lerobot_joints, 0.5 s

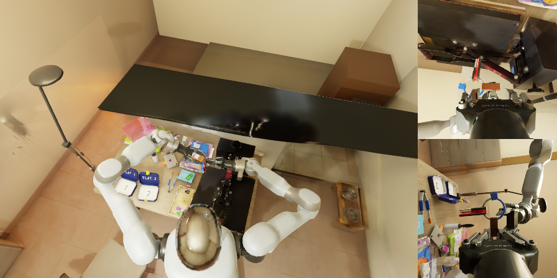R joints 4 33 -64 94 -22 38 18, 499 -24 336, 22 98 -4, 10 2 99, 17. L joints -41 -53 100 -75 94 6 -65, 500 -6 348, -21 -84 -51, 98 -20 -8, 55. Camera -101 -20 1455, 56 -2 -83, -2 -100 1
{"right_j1.pos": 4.0, "right_j2.pos": 32.9, "right_j3.pos": -64.1, "right_j4.pos": 94.5, "right_j5.pos": -22.0, "right_j6.pos": 37.9, "right_j7.pos": 18.0, "right_grip.pos": 16, "left_j1.pos": -40.9, "left_j2.pos": -52.6, "left_j3.pos": 99.9, "left_j4.pos": -75.5, "left_j5.pos": 93.9, "left_j6.pos": 5.9, "left_j7.pos": -64.6, "left_grip.pos": 54}

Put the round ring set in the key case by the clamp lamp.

{"right_j1.pos": 4.0, "right_j2.pos": 32.9, "right_j3.pos": -64.1, "right_j4.pos": 94.5, "right_j5.pos": -22.0, "right_j6.pos": 37.9, "right_j7.pos": 18.0, "right_grip.pos": 1, "left_j1.pos": -40.4, "left_j2.pos": -53.3, "left_j3.pos": 100.0, "left_j4.pos": -76.0, "left_j5.pos": 94.0, "left_j6.pos": 5.9, "left_j7.pos": -63.4, "left_grip.pos": 55}
